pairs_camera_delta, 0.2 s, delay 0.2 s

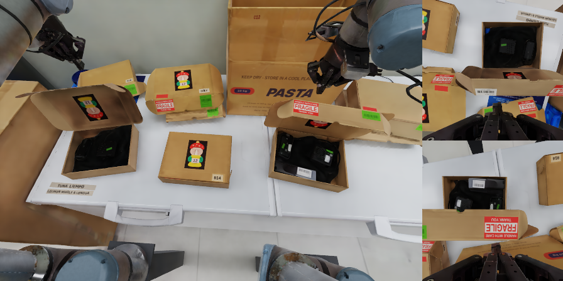R 316 -151 548, 7 38 92, -97 -19 15, 0. L -420 -243 604, 3 38 92, -99 13 -2, 0. Camera 750, -4 -50 -87

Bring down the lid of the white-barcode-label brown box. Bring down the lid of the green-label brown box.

R: position x=+5 y=-3 z=+23 rotation rx=-1.2 ry=-0.1 rz=+0.7 grip=-1 | L: position x=-1 y=+1 z=+35 rotation rx=-0.7 ry=+0.2 rz=+0.3
